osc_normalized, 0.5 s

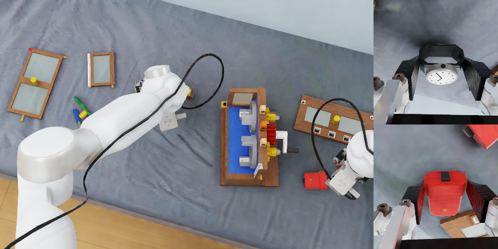R 528 -244 24, 15 -8 -98, 48 87 0, 46. L 625 315 26, 41 28 -87, -55 83 1, 46. Camera 85 59 1417, 31 9 -95, 27 -96 0

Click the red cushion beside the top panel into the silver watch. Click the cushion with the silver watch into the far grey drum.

[0.002, -0.004, 0.231, 0.000, 0.000, 0.000, 1.00, 0.001, 0.003, 0.233, 0.000, 0.000, 0.000, 0.98]
